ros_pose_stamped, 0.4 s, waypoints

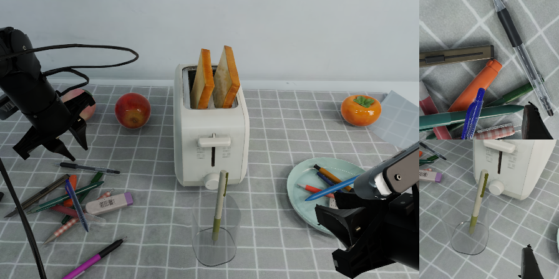R 261 -130 195, 71 44 -55, 53 -84 2, 27. L 475 253 84, 19 -17 -97, 72 -65 25, 22. Camera 16 29 525, 74 -3 -67, -1 -100 3
right_pose: {position: {x: 0.2608, y: -0.1301, z: 0.1955}, orientation: {x: -0.843, y: -0.249, z: -0.460, w: 0.124}}
right_gripper: {position: 0.0271}
left_pose: {position: {x: 0.4753, y: 0.2534, z: 0.0837}, orientation: {x: 0.906, y: 0.404, z: 0.051, w: 0.115}}
left_gripper: {position: 0.0221}

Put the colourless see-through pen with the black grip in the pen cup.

right_pose: {position: {x: 0.2608, y: -0.1300, z: 0.1955}, orientation: {x: -0.843, y: -0.249, z: -0.460, w: 0.124}}
right_gripper: {position: 0.0281}
left_pose: {position: {x: 0.5170, y: 0.2815, z: 0.0916}, orientation: {x: 0.785, y: 0.605, z: 0.027, w: 0.132}}
left_gripper: {position: 0.0223}
